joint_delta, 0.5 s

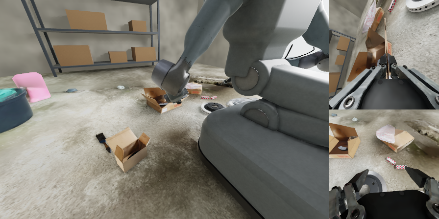R joints -95 56 40 105 24 -21 -15, 410 -350 220, 76 18 -62, 26 -97 3, 101. L joints 65 -50 11 -86 30 -6 3, 442 96 135, 66 -57 -49, -67 -15 -73, 5. Camera -368 635 569, 78 -39 -48, -45 -89 0

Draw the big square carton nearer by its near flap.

L569570498427479480498495
